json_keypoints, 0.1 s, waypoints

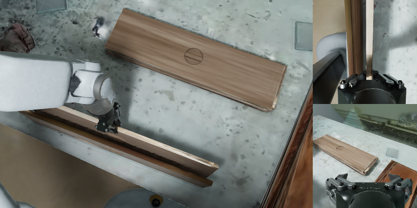R 295 -458 339, 75 31 -58, 38 -93 -1, 102. L 319 152 184, -14 -16 -98, 97 -21 -11, 15. Camera 135 2 1151, 28 4 -96, 15 -99 0
{"right": {"points": [205.5, -495.8, 408.7, 272.4, -401.9, 339.2, 318.4, -514.7, 338.0]}, "left": {"points": [336.6, 171.3, 301.2, 336.0, 148.6, 182.1, 302.4, 156.0, 185.9]}}

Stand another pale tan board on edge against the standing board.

{"left": {"points": [330.9, 173.2, 299.0, 322.7, 152.2, 180.7, 303.3, 156.5, 182.9]}}
